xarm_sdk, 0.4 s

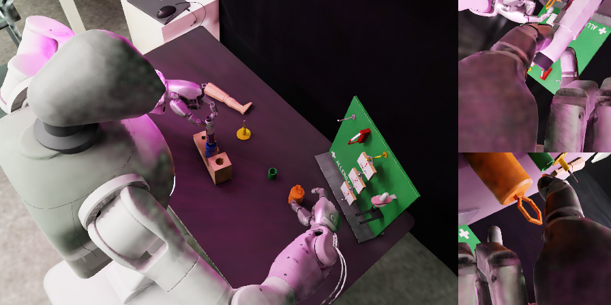R 462 -319 82, 16 69 -70, -98 22 -1, 63, tips -57 -60 202, -53 -135 201, -26 -78 97, -6 -81 91, 13 -87 80. L 357 16 232, 6 -71 -70, 100 10 -1, 16, tips -47 86 190, -48 112 192, -28 80 95, -8 83 91, 11 89 81. Camera -20 -527 1156, 33 39 -86, 77 -64 0
right.set_servo_cartesian([462.1, -319.3, 81.8, -179.2, 45.2, -102.1])
right.set_gripper_position(569)
right.move_thumb(-56.6, -59.8, 201.5)
right.move_index(-53.2, -135.3, 200.7)
right.move_middle(-26.1, -78.3, 96.7)
right.move_ring(-6.4, -81.0, 91.1)
right.move_little(12.7, -87.3, 80.0)
left.set_servo_cartesian([356.5, 16.3, 231.7, -179.4, 45.3, 96.0])
left.set_gripper_position(141)
left.move_thumb(-47.0, 85.8, 190.1)
left.move_index(-48.1, 111.8, 191.7)
left.move_middle(-27.8, 80.3, 94.8)
left.move_ring(-8.5, 82.7, 90.6)
left.move_little(10.6, 88.9, 80.5)

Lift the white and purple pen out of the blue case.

right.set_servo_cartesian([462.2, -319.4, 81.7, -179.4, 45.2, -102.2])
right.set_gripper_position(592)
right.move_thumb(-56.6, -60.0, 201.5)
right.move_index(-53.1, -135.1, 200.7)
left.set_servo_cartesian([356.5, 16.3, 233.7, -179.5, 45.2, 95.9])
left.set_gripper_position(0)
